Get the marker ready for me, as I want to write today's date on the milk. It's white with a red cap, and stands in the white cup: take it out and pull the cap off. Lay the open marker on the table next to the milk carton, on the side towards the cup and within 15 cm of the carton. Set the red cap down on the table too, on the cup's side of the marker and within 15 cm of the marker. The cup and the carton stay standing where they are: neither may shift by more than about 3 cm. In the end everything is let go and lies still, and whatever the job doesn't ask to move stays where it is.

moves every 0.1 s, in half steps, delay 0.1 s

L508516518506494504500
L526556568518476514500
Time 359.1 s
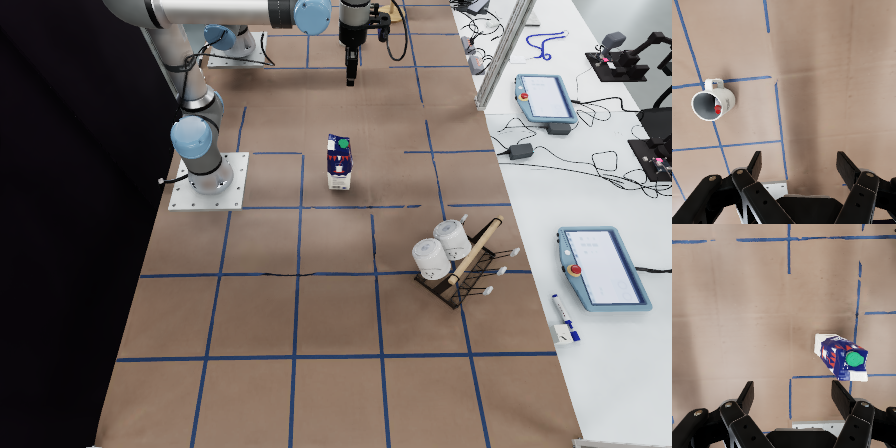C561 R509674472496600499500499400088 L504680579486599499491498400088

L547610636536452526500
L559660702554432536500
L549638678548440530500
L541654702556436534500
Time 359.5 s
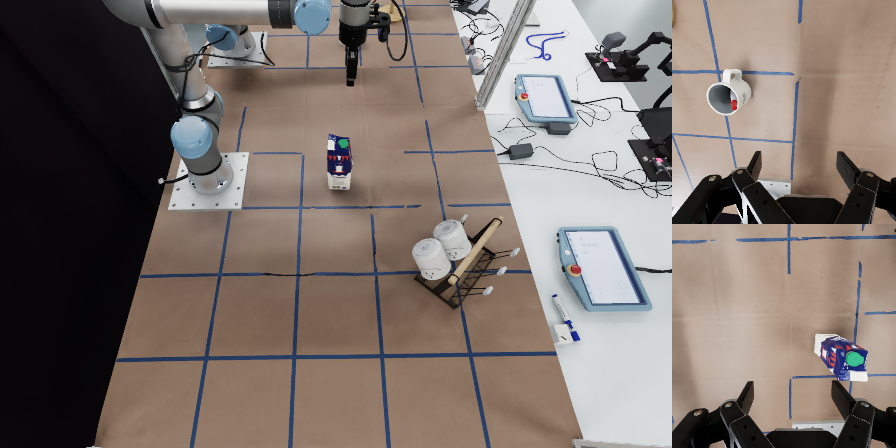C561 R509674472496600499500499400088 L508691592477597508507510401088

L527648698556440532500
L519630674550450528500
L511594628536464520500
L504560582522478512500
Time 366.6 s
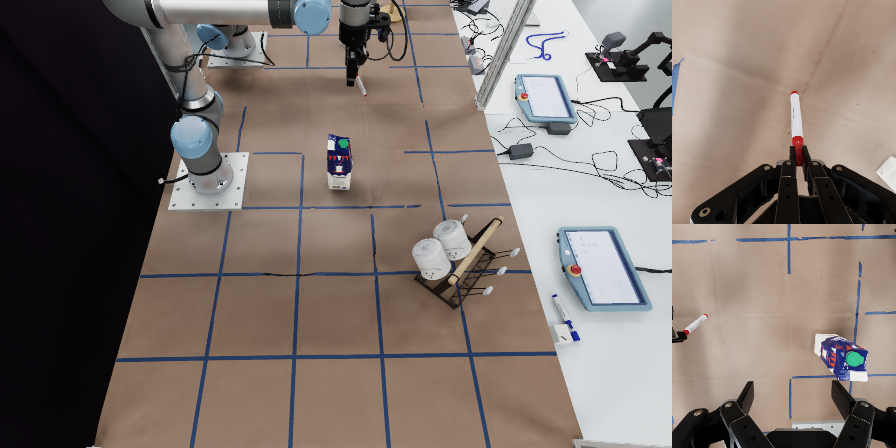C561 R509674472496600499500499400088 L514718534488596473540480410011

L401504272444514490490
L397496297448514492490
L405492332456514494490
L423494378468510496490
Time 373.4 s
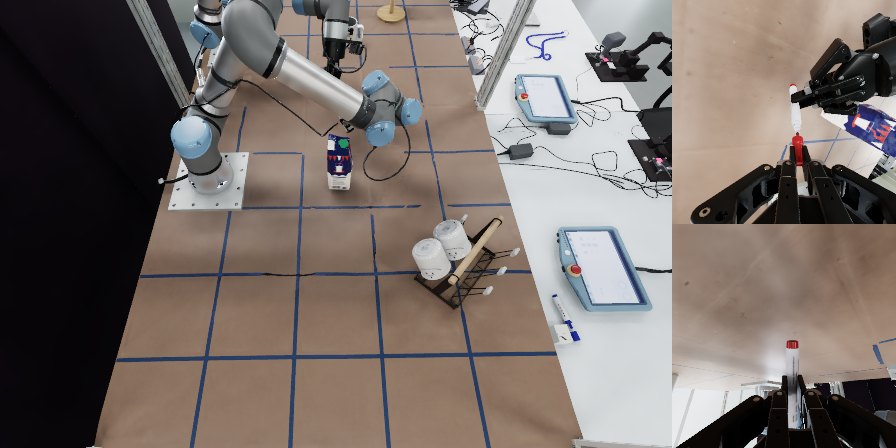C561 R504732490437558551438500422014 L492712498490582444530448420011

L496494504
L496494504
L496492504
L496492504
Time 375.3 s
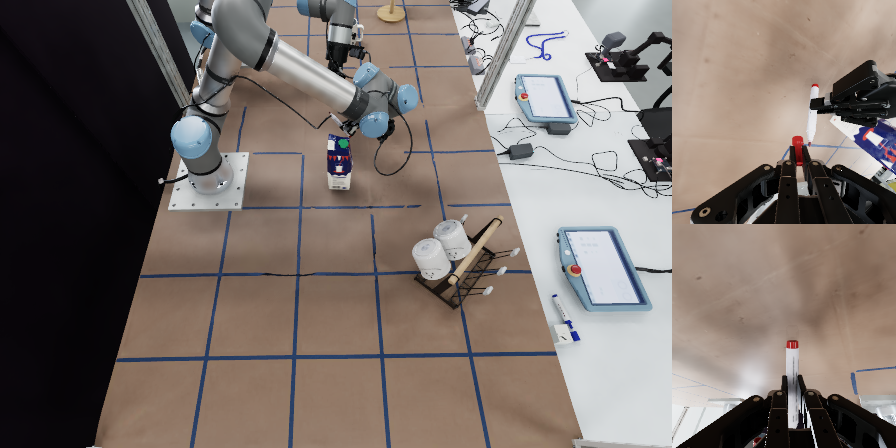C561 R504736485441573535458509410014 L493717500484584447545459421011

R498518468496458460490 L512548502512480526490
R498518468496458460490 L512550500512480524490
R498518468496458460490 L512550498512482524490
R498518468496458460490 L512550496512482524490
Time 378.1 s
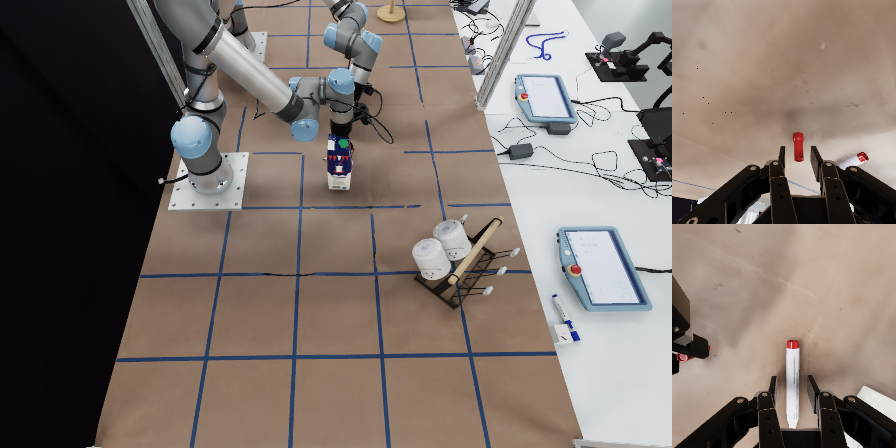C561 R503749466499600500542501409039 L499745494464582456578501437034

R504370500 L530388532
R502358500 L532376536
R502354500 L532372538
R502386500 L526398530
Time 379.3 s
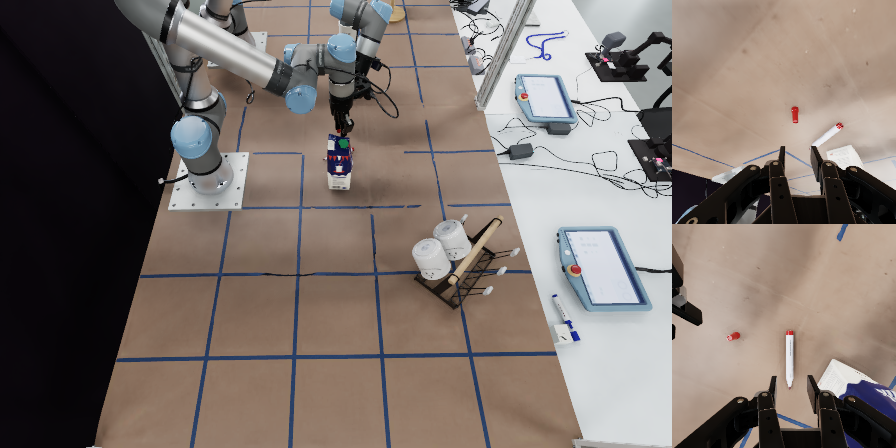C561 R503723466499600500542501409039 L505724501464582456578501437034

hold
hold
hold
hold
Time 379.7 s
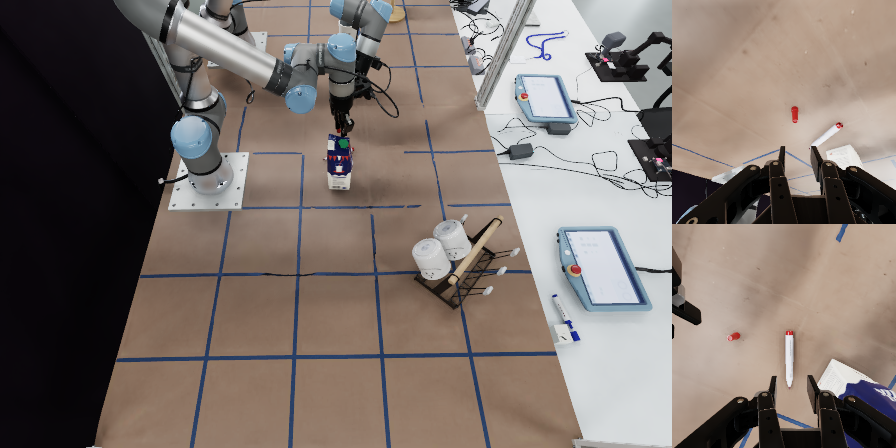C561 R503723466499600500542501409039 L505723501464582456578501437034

hold
hold
hold
hold
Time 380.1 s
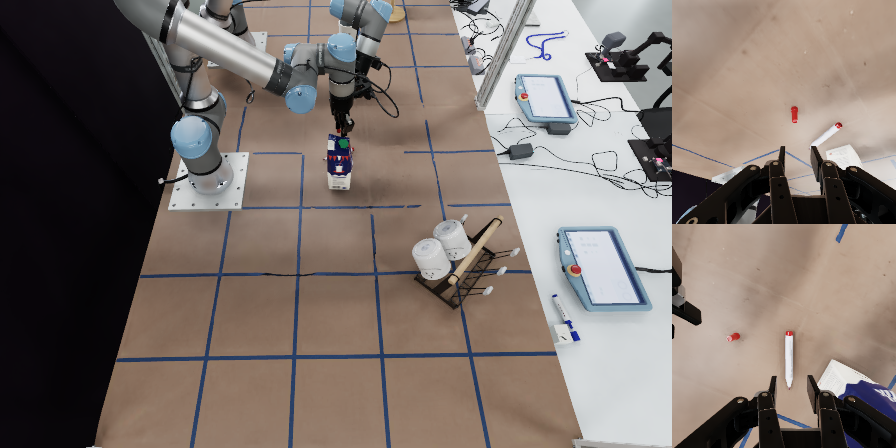C561 R503723466500600500542500409039 L505723501464582456578500437034

hold
hold
hold
hold
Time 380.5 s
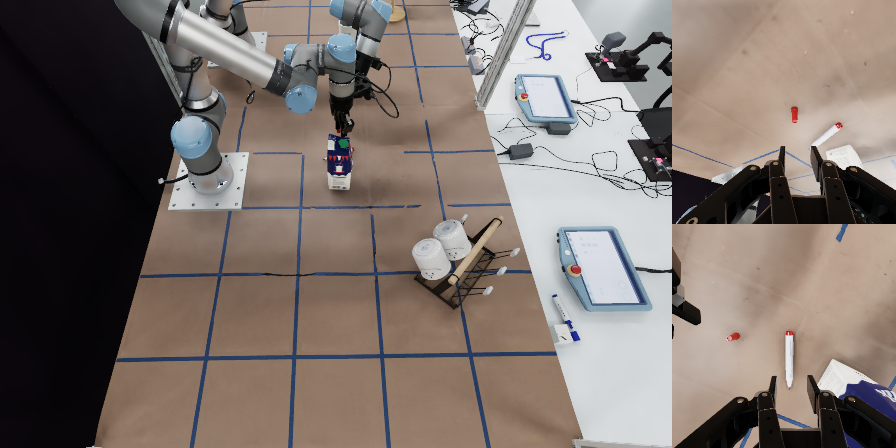C561 R503723466500600500542501409039 L505723501464582456578500437034

done
